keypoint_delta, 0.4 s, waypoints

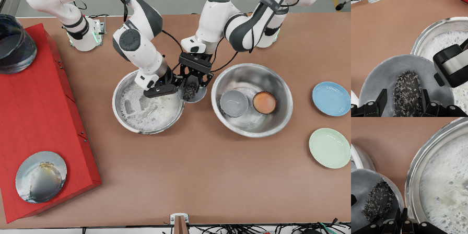R -6 818 414, 36 93 2, -93 36 -3, 5. L 63 813 416, -22 86 -47, -90 0 44, 56. Camera 1046, -1 95 33, 100 1 0

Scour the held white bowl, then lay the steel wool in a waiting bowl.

R501500500493503499503499499 L499533501499497499489498500
